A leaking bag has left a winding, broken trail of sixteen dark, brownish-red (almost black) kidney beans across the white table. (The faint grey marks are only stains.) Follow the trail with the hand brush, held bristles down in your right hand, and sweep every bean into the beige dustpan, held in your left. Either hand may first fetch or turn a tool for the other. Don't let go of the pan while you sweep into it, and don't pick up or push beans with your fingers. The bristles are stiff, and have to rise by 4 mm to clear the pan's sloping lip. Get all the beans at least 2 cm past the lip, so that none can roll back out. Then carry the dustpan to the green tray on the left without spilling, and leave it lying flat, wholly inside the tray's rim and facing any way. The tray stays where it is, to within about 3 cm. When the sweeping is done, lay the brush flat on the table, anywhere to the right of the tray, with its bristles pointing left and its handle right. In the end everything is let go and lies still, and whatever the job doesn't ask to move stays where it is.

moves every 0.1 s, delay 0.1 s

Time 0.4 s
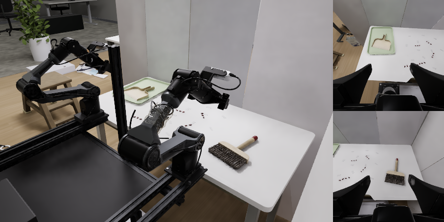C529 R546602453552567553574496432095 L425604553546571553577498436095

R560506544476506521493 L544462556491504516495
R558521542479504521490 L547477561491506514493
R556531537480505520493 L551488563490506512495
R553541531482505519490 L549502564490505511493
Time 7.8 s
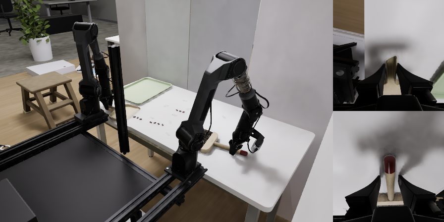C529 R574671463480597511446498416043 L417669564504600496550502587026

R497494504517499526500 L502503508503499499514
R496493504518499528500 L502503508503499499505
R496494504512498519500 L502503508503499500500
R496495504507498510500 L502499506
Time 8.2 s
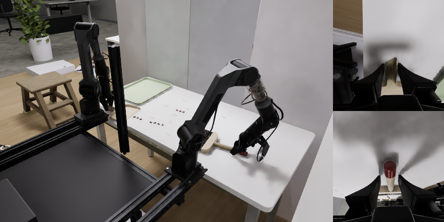C529 R574671463456586527445498416044 L417671565504600496550501587032

R497496504503499504500 L501498503
R497496504502499503500 L501498503
R497496504501499502500 L501498502
R497496503 L501498502
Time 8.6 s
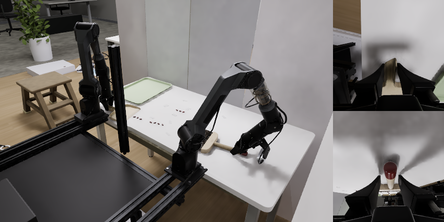C529 R574671463453583530445499416044 L418671565504600497549501587031

R498496502 L501498503
R498497502 L501499503
R498497502 L501499503
R500497502 L500499502
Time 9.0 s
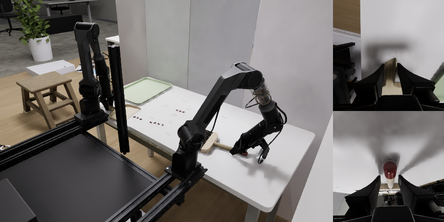C529 R573671463451582530446498416044 L418671566504600498549500587031

R501497501
R501498501
hold
hold
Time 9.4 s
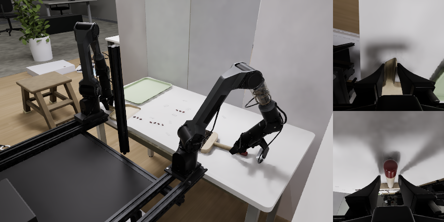C529 R573670464451582530446498416044 L418671566504600498549499587031

hold
R500500500
R500501499501499500500
R499505498501498500500
R498508498500497500500
R498508498
R499507498
R499506498500499500460
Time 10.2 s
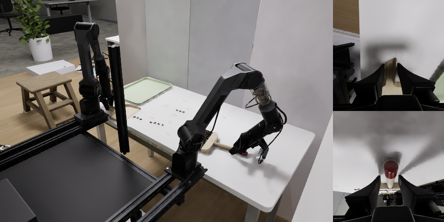C529 R573671464450582530448499415044 L418671566504600498549500587031

R499506498500499500460
R499506498499499500470
R499506497499499500481
R499506497499499500481
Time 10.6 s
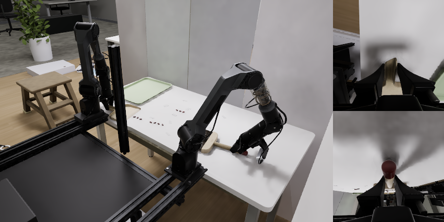C529 R573671464450581530448499415020 L418671566504600498549500587031

R500505498499500500481
R500505498
R500505498
R500505498
R500505498
R500497498
R500489498
R507473503501499495490
R515457508503498490490
R532443519507498480490
R543436527511498473490
R548433534513497469490
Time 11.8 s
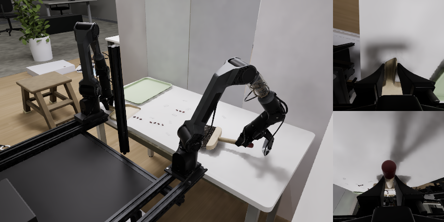C529 R580661466462587531451510413020 L418671566504600498549500587031

R550432538514496468490
R547435547516495467490
R544437554517493467490
R535442564519491467490
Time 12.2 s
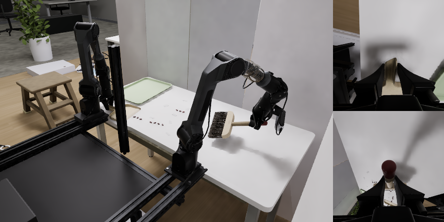C529 R596643478490591541464536414020 L418671566504600498549500587031

R529446572520490467490
R519450577520489467490
R513451580519490467490
R505453581518491467490
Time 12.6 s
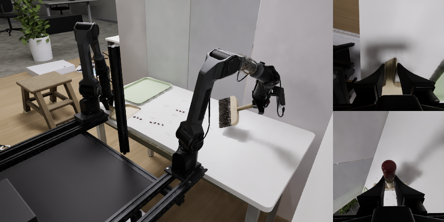C529 R604631501513581557492558419020 L418671566504600498549500587031

R499455581517492467490
R491458580515494467490
R485461578513496466490
R474463572509500465490
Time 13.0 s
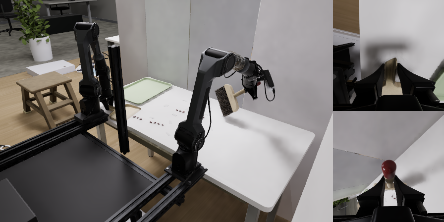C529 R602622528531564571524567429020 L418671566504600498549500587031

R465464566507503464490
R453466553502506463490
R444469542499508463490
R436477519491512466490
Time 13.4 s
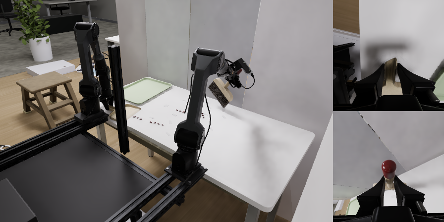C529 R588617551551546573550553432020 L418671566504600498549500587031

R432484501484514468490
R434492480477514472490
R437499466474514476490
R459508469481511485490
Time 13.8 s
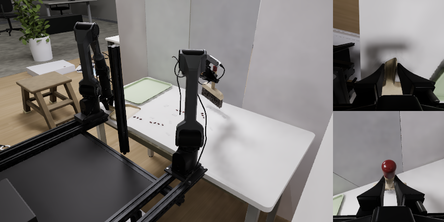C529 R563617553572538558556518419020 L418671566504600498549500587031

R478515478488508491490
R489511484496502496490
R491504485500499498490
R494495490503499499490
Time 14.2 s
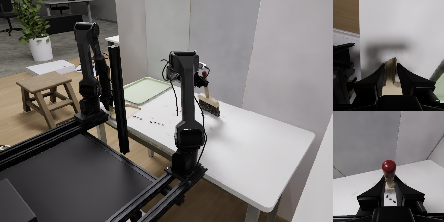C529 R553624546579540547552497415020 L418671566504600498549500587031

R496489496504499499490
R498488499504499500490
R500488500503499500490
R500488500503500500490
